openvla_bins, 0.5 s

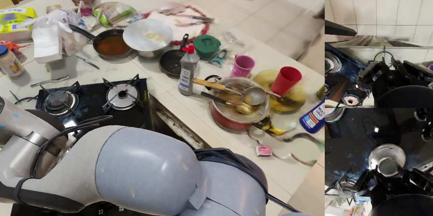R -378 169 694, -12 49 87, -49 73 -48, 69. L -632 -21 747, 1 55 84, -69 -60 40, 30. Camera 748, 0 -55 -84

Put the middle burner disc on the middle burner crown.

130 128 128 128 128 128 164 127 140 146 128 128 130 87
